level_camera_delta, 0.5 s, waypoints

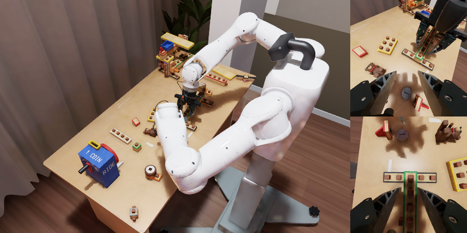R 53 983 986, -13 97 -20, -88 -2 48, 48. L -16 934 875, 5 80 60, 99 -9 5, 48. Camera 1036, 0 71 70, 100 0 0

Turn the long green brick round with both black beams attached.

R537472572497500500501 L500500500500500500501
